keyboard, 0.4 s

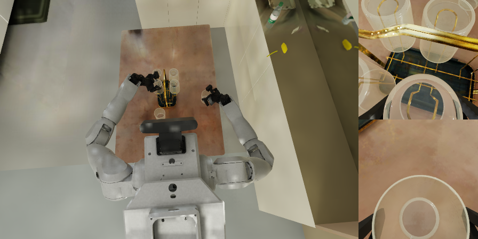R 203 1338 641, -48 70 52, 73 -1 69, 89. L -160 1255 692, 65 72 23, 34 -1 -94, 71. Camera 1410, 0 95 32, 100 1 0

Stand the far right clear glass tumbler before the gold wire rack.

R> x25 L> z15
